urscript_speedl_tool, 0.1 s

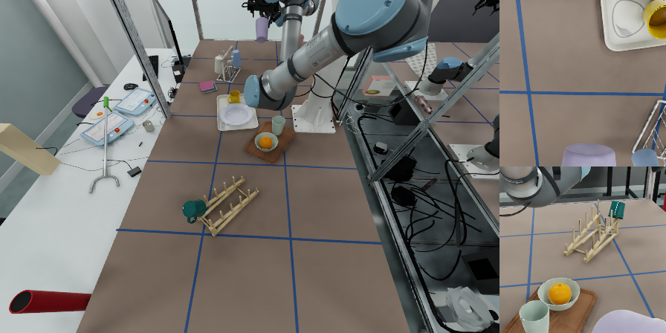R 105 460 1328, -15 52 -84, -99 0 17, 5. L 61 375 1191, -1 85 53, -100 -3 3, 88. Camera 914, -1 82 57, 100 1 0

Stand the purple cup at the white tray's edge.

speedl(in_tool([0.000, 0.000, 0.000, 0.00, 0.00, 0.00]), a=5) # right
rq_move(255) # right
speedl(in_tool([-0.001, -0.001, 0.006, 0.00, 0.00, 0.00]), a=5) # left
rq_move(0) # left
